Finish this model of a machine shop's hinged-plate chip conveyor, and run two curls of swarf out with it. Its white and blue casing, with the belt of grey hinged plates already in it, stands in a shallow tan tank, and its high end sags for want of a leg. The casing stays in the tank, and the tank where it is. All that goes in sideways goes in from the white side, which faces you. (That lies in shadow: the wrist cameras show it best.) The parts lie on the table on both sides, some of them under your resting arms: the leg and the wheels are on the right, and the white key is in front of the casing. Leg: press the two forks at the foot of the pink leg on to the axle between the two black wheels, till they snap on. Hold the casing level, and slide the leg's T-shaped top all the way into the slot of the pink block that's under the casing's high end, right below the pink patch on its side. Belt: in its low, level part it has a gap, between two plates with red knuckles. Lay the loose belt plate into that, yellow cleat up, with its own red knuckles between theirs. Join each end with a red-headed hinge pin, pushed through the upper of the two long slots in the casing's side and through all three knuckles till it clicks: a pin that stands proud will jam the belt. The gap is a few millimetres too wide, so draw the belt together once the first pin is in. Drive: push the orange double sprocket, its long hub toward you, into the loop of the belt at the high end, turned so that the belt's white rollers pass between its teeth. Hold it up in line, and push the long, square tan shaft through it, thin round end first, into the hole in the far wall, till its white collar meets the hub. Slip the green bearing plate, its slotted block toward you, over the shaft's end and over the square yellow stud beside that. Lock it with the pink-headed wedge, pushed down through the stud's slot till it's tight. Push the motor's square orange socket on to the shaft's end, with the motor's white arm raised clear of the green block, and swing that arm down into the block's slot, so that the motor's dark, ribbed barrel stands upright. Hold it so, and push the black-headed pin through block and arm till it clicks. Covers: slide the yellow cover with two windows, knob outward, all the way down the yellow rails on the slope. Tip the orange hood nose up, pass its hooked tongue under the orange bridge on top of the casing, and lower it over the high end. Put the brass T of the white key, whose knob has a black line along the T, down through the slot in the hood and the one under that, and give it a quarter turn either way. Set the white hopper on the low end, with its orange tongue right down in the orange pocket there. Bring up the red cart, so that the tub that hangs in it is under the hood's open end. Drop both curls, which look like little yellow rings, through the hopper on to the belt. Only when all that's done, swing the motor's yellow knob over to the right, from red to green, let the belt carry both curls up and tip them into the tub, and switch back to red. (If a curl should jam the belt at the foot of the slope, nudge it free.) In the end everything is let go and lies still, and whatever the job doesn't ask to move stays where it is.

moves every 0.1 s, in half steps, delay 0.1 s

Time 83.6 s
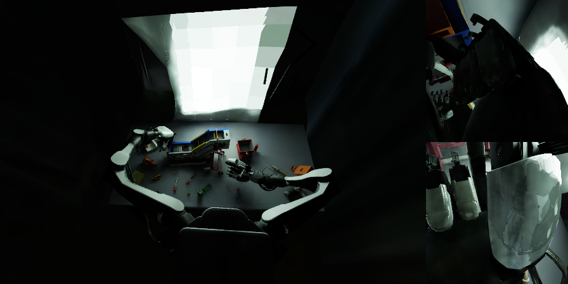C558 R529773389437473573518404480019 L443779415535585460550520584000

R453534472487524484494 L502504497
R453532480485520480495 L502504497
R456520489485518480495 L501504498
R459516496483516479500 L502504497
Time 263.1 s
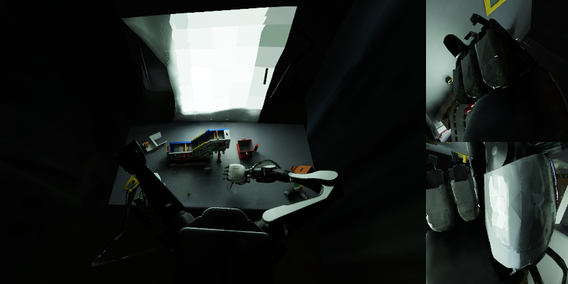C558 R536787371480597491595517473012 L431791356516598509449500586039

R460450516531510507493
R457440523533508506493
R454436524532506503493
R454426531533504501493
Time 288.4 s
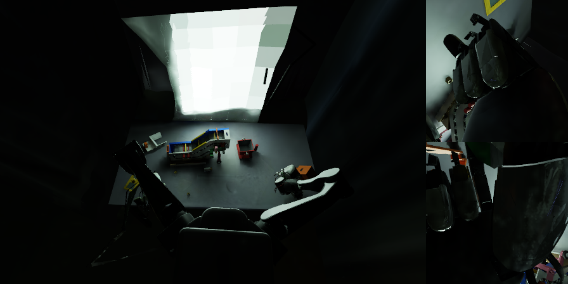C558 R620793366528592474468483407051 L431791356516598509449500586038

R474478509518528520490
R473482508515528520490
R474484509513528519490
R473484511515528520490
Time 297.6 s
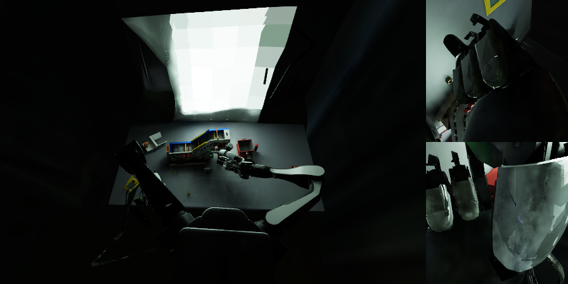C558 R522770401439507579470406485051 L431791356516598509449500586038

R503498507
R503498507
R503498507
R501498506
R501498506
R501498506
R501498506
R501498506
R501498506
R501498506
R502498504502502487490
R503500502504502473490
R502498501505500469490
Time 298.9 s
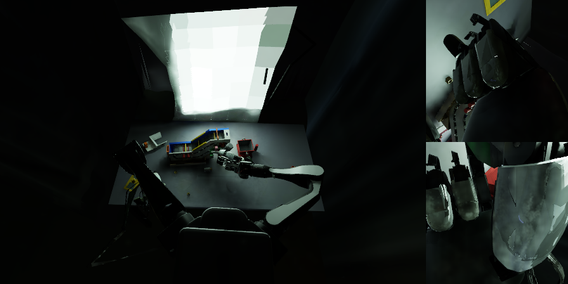C558 R522770401440511579462409485051 L431791356516598509449500586038

R500498500506500467490
R500498500505502469490
R497498500503502471490
R499502502503500475490
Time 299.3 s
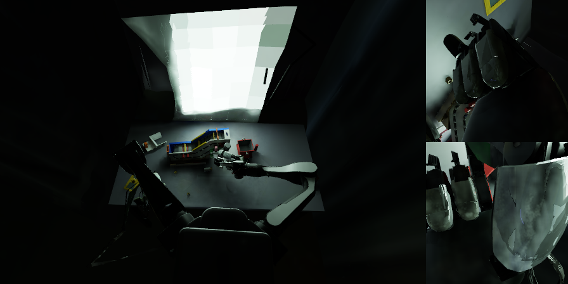C558 R523770401444521580444419482051 L431791356516598509449500586038

R497500500503500478490
R500500500502500480490
R500500500502500480490
R499498502504500488490
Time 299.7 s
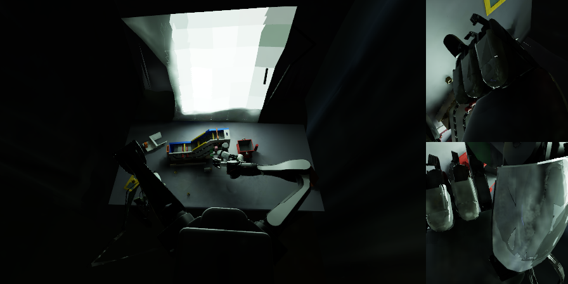C558 R523770401447528580433428482050 L431791356516598509449500586038

hold
hold
hold
hold
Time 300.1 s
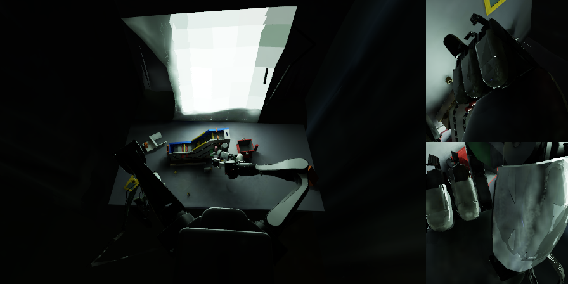C558 R523770401448529580432429482050 L431791356516598509449500586038

R501500498501500498527 L502530501
R500500497501500498527 L503558502
R500500497500500500520 L506548499
R498506489494498501513 L507540500
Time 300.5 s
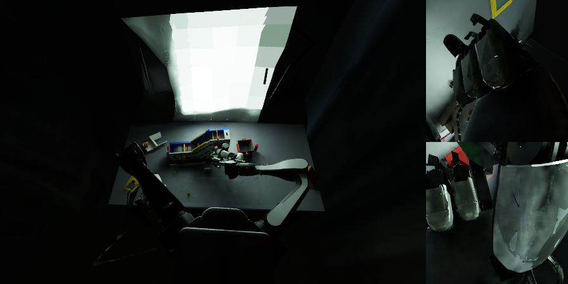C558 R523769402449527582431430480062 L431799355516598508449501586038

R496506488494498501508 L504540505
R495504489496498502506 L501530506
R497512476497498500505 L503516500498502499473
R500518468497498500505 L501512498498502499473
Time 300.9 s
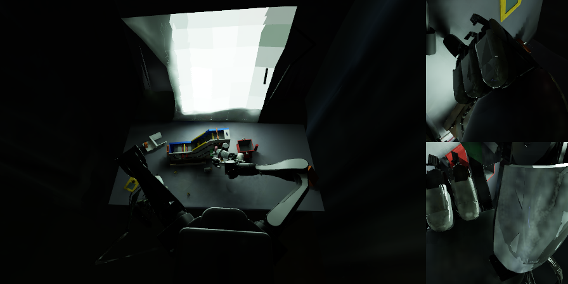C558 R523769402449526582432430480065 L431802357515598510450499586030

R502522465496498499505 L502512497498500499482
R503518475496498499505 L503508495497500498494
R505516479 L502506497497500498490
R505512482 L502506497498500499490
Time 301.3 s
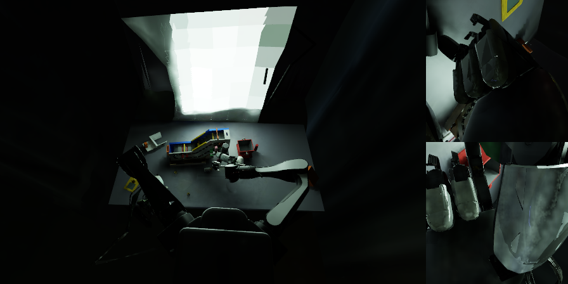C558 R523772398448527581432429480066 L431803357515598510450499587015

R505514479 L502506497498500499490
R505512482 L502506497
R504512483 L501506498
R506512485 L502506497
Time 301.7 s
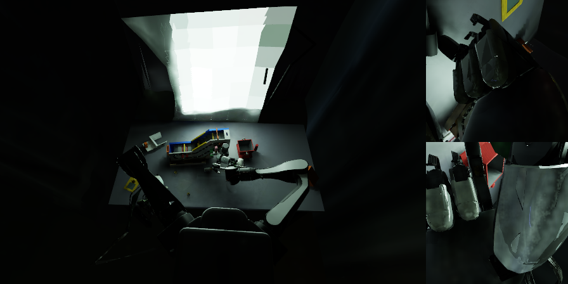C558 R523773396448527581432429480067 L431803357515598510450499587015

R504512483 L502506497
R503510485 L501504498
R502506490 L501504498
R503504492 L502506497
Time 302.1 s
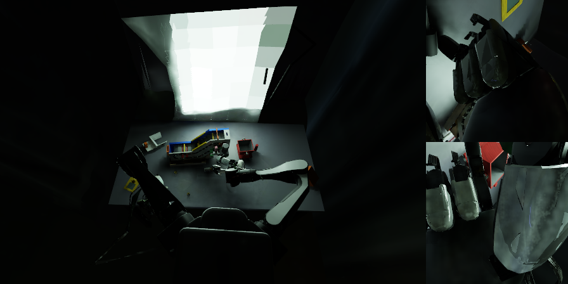C558 R524774394448527581432429480067 L431803357515598510450499587015

R502504494 L502506497
R502504494 L502506497
R502504494 L501504498
R502502497 L501504498
R501502498 L502506497
L502506497
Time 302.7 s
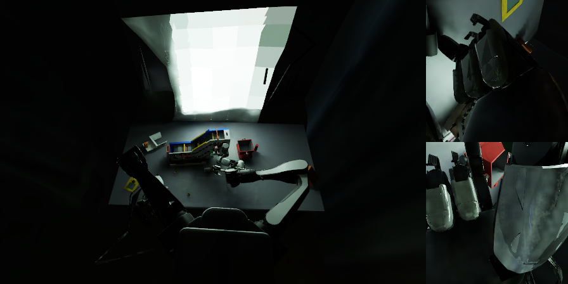C558 R524775394448528581432429480067 L431803357515598510450499587015

L502506497
L501506498
L501506498
L502504497
L502504497
R517488490508490496500 L503476500
R534474482517482493500 L506446502496502499491
R539480483512486494500 L506444502
R535484488509488491496 L520446524498510499491
R525478496512488489500 L540454533492518497491
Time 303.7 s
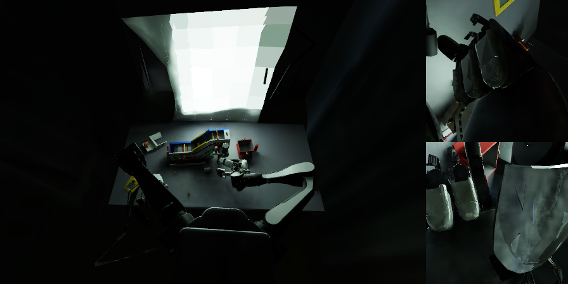C558 R529771391440524577431436466067 L433795357515599505452503588015

R521474498514486490500 L553452539492520494491
R515484496507492493500 L533464530498512496491
R515480503509492491500 L534468528496514495491
R510468510512486486500 L543468533491522496491
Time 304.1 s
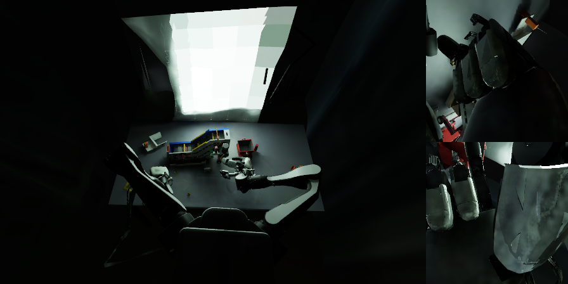C558 R531767390435523573431443456067 L441789363517598496463510593015

R508464513514486488500 L551466538494524491491
R507452517516484487500 L546464539495524489491
R503444519516482484500 L547462538492528490491
R503452517514488490500 L537470531497520491491
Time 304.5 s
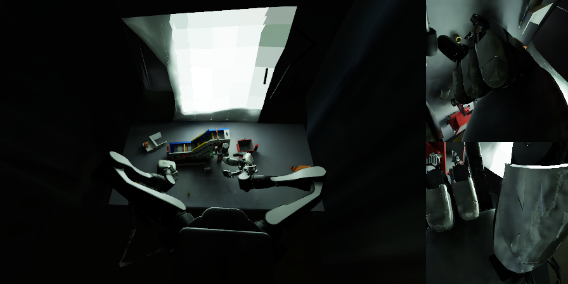C558 R532760393429525566431456442067 L452783370521597485484518597015

R503442517514488490494 L535470530498520489491
R501432516516482484494 L537470528495528489491
R501440516514488490500 L531474526498520489491
R502438518515488489500 L527476524498520489491
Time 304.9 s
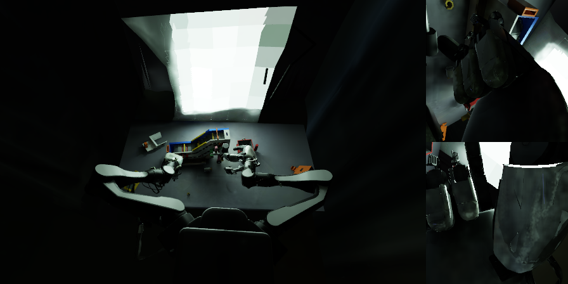C558 R532749395425525561434468432062 L459777375525595479503521598015

R500436514515482481500 L532472525499528487491
R495442518517478483494 L539468527503534482491
R495460521514478480494 L534472524503534482491
R493502520506478477493 L531476519504532483491
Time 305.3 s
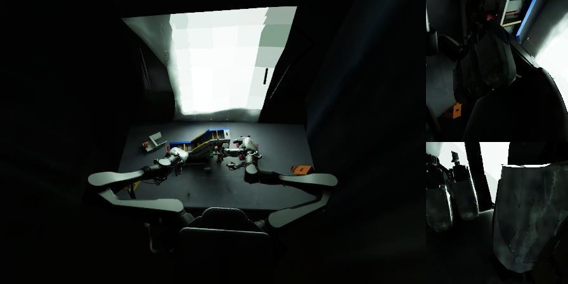C558 R531741397421534551442485420058 L466773379526593473528520594015

R491526523504478476495 L529476518505532482491
R496526517500486486500 L526478516507534483491
R498514506498496496500 L524478514509534484491
L525478513510534485491
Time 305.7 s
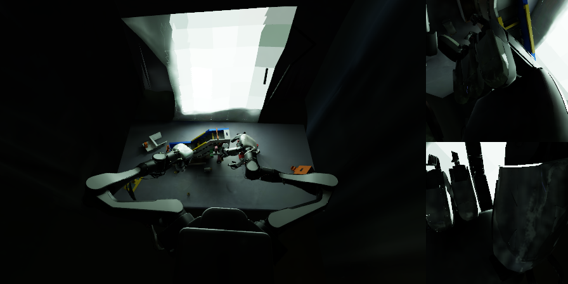C558 R530744400420542544449492415054 L472768382530590469552512585015

L528480509511534484491
L534482507511534481491
L538484502508530479491
L540488501511530481491
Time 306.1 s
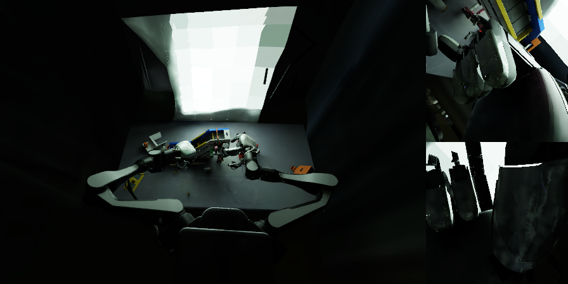C558 R530744400420542544449491414054 L479764383533589470572497570015

L543490498512530479491
L546494493513528478491
L547498492516528477491
L548500487516526477491
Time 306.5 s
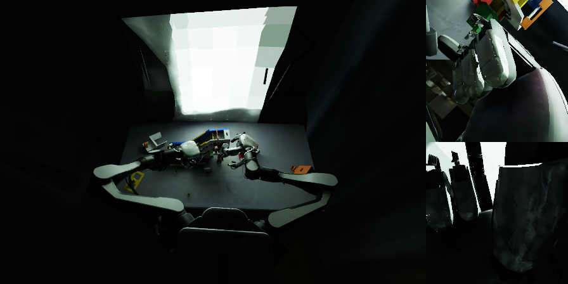C558 R530744400420542544449492415054 L488763383539588473583479551015

L547502484517524475491
L547506482518522474491
L548508480518522474491
L545510480518520474491
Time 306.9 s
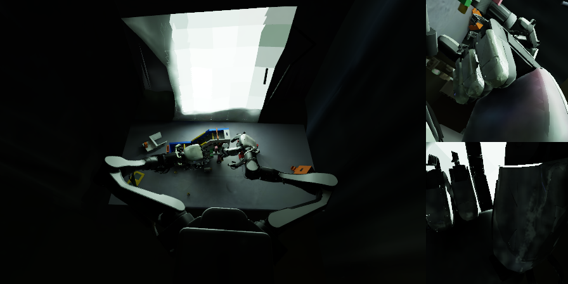C558 R530744400420542544449492415054 L497764380550584479585458532015

L541510483520518475491
L526508487511512484491
L525508493510510485491
L523510499516510484491
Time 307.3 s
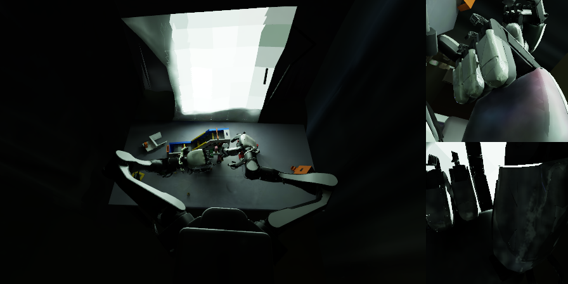C558 R530744400420542544449492415054 L503765378559579483580443518015

L520510499513510485491
L517510500511508488491
L513508506510504490491
L510506507509504491491
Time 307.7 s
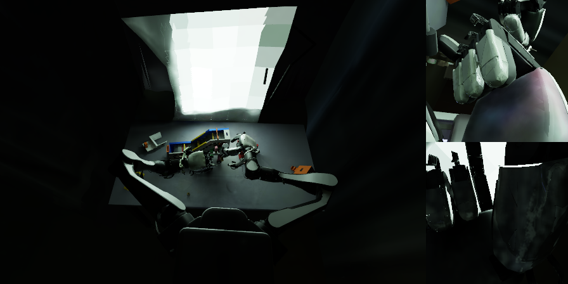C558 R530744400420542544449492415054 L507766379566574487575434509015

L508506506507504493491
L507506507507504493491
L507506507509502494491
L505506506508502496491
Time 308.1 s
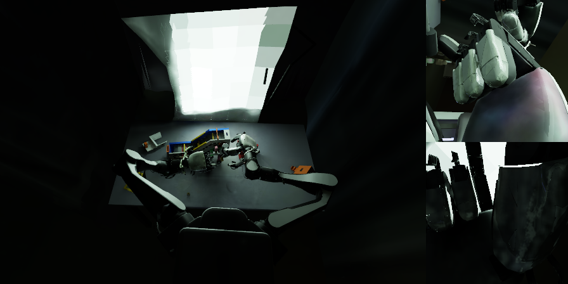C558 R530744400420542544449492415054 L509766380570570490571430503015

L503506500
L500504500
hold
hold
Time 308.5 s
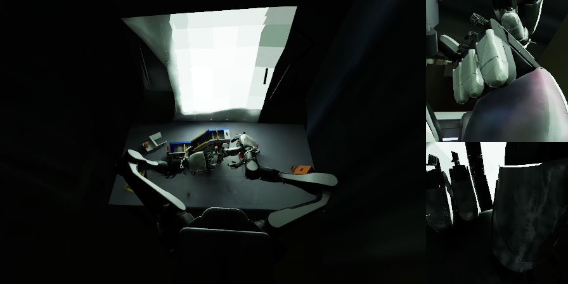C558 R530744400420542544449492415054 L509767380571570490570429502015

hold
R492512504 L499502502
R485522507 L498502503
R484528506 L498502506
R484524501 L499502504
R490514500
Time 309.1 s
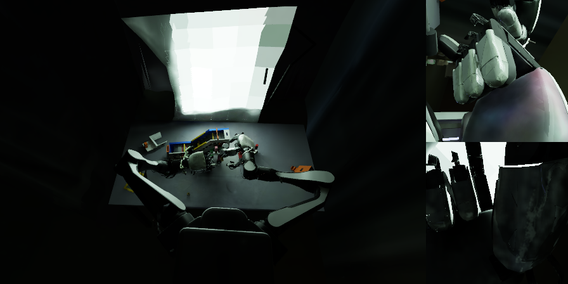C558 R528748401420541544449492415054 L509767381571570490570429501015

R492512501 L500502503
R493512503
R493512503
R493512503500500497500 L500500503
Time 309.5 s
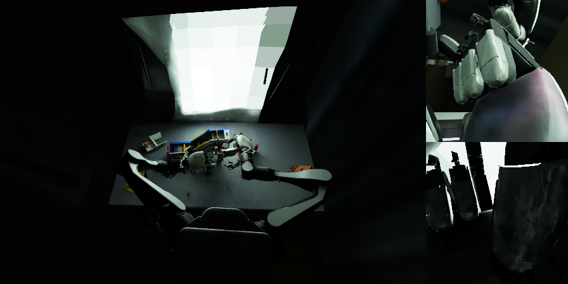C558 R526750402420542544449492414054 L509768381571570490571429501015

R493510503
R492512501 L499500504
R494508501
R497506500499500502460
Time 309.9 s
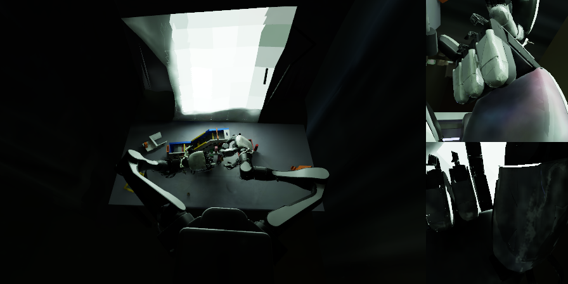C558 R525751402421542544449493414054 L508768382571570490571429501015

R500502500500500500460
R500502500500500500462
R500502500500500500471
R500502500500500500471
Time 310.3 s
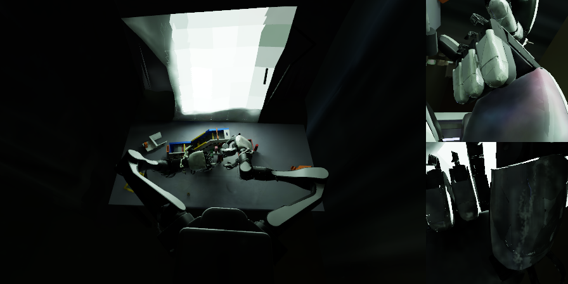C558 R525751402421542544449493414034 L509768382571570490571429501015

R500502500500500500471
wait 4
L499500504
L499498509500502500491
L498498513
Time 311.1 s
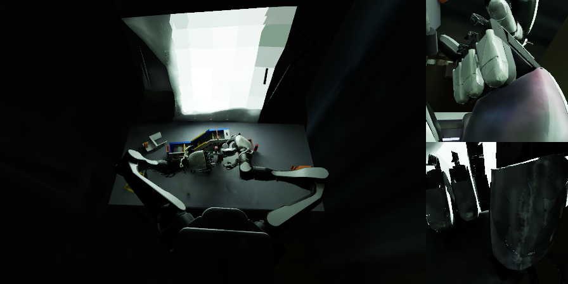C558 R525751402421542544449493414034 L508768383570570489571429501015

L497498518
L499500516
L498500513
L499500509
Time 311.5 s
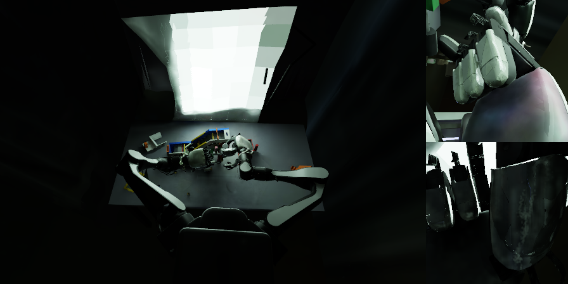C558 R525751402421542544449493414034 L508767385570570489571429500015

L499502509
L499500512
L500500514
L500502517
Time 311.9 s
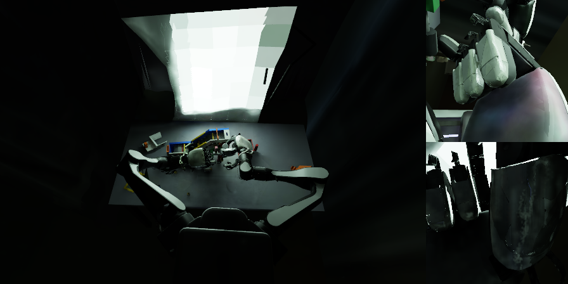C558 R525751402421542544449493414034 L508767385570570487571429500015

L500502517
L501500516
L501500516
L501500516
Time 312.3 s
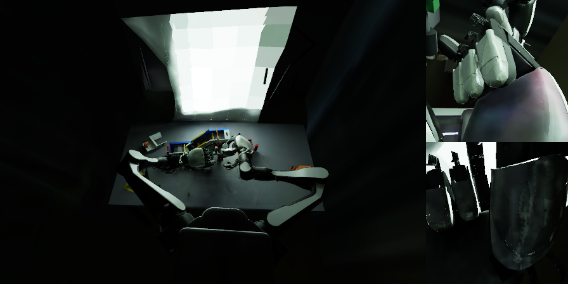C558 R525751402421542544449493414034 L508767385570570486570429499015

L501502516
L501502516
L500500514
L500500514
L500502514
L500502507
L500500490
L500500490
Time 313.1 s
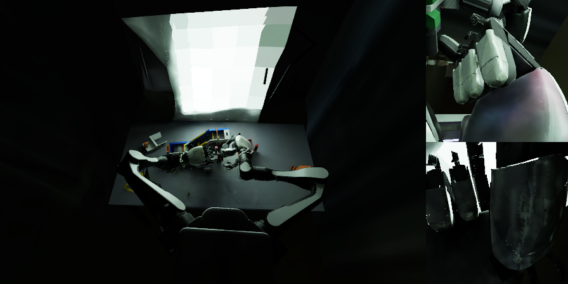C558 R525751402421542544449493414034 L508767389571570490571429501015

L500500493
L499500494
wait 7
L501500506
L500500510
L498500513
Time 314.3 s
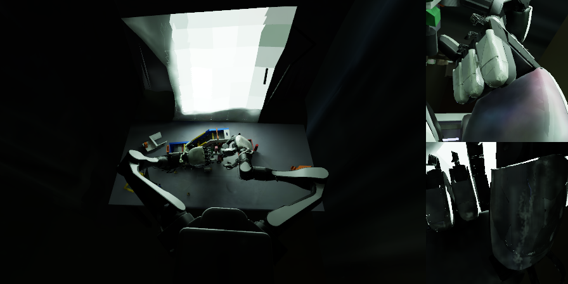C558 R525751402421542544449493414034 L508767388571570489570429501015

L499500516
L499500516
L500500517
L500502522
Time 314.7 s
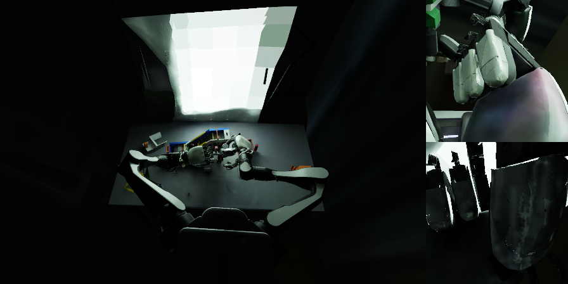C558 R525751402421542544449493414034 L508767389570570488571429500015

L499502516
L499500512
L500500507
L501500506
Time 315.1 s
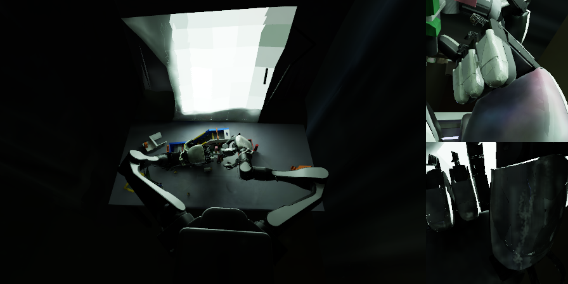C558 R525751402421542544449493414034 L508767391570570488571429500015

L501500506
L501500506
L501500506
L499500504
L499500504
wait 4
R500498500500500500525 L500502500502500501527
R500498500500500500525 L498502496502500501527
R500500500500500500521 L498500496502500501517
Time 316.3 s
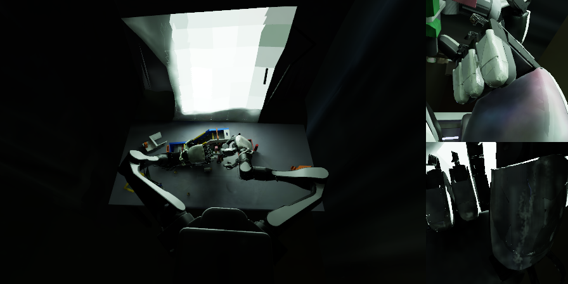C558 R525752402421542544449492415040 L508767392570570491571429501023

R500498500500500500512 L498500489498504499511
R519472491500500500508 L477478477498504499508
R535446481500500500506 L458456463498504499506
R560450484501502498509 L445454467496496499505
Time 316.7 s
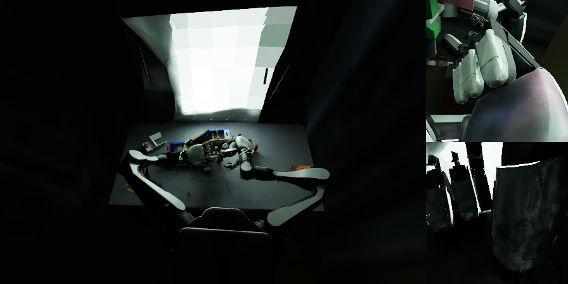C558 R527749400421545542450491414047 L504764390570570490571429501030

R578472489503504495509 L447464475490488500505
R573492493499506494508 L459478479488490499500
R573512493497508491510 L467490484488488499500
R572524494496506488509 L470498491486484500500
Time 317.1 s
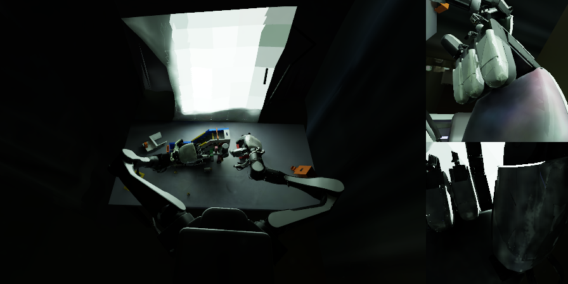C558 R540746398424547544448494415052 L495760389571570494570430512031

R576534492495504487508 L471502492484484499500
R559526495495504489506 L481500492490490498500
R561524496496506488509 L481502492491490499500
R567528495496504488508 L479504492487486498500
